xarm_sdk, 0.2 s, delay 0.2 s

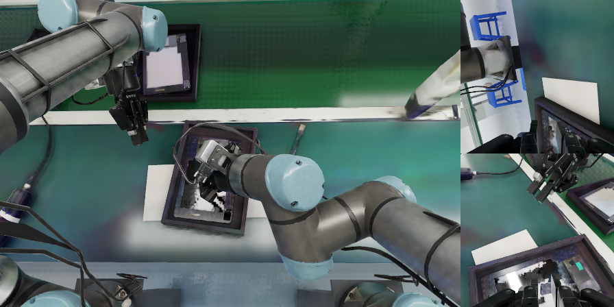R 309 64 154, 36 51 -78, 87 -48 9, 19. L 395 232 144, -77 -21 -60, 63 -16 -76, 26. Camera 74 -14 779, 40 3 -91, 0 -100 -4
right.set_servo_cartesian([308.8, 64.1, 154.0, 173.6, -38.1, 64.8])
right.set_gripper_position(184)
left.set_servo_cartesian([395.1, 232.0, 144.1, -128.3, 15.1, 93.8])
left.set_gripper_position(249)

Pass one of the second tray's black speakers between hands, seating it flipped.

right.set_servo_cartesian([267.9, 40.1, 119.6, 175.1, -18.0, 73.3])
right.set_gripper_position(0)
left.set_servo_cartesian([378.7, 248.7, 127.0, -152.4, 8.3, 82.9])
left.set_gripper_position(253)
